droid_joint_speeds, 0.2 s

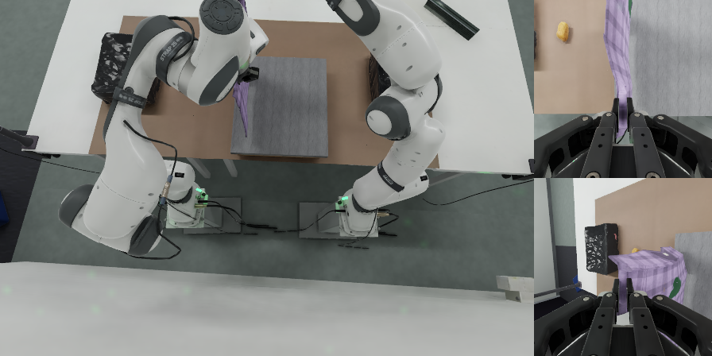R joints 15 17 27 -61 18 109 41, 532 107 519, 14 64 -75, 1 -76 -65, 11. L joints -6 -48 -33 -112 -11 86 -30, 240 122 453, 32 7 -94, -1 -100 -8, 11. Camera -221 8 1101, 25 1 -97, 5 -100 0

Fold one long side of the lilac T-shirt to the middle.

[-0.10, -0.14, -0.06, -0.19, -0.04, -0.14, -0.10, 1.00, 0.07, 0.05, -0.20, -0.02, -0.06, 0.11, -0.13, 1.00]
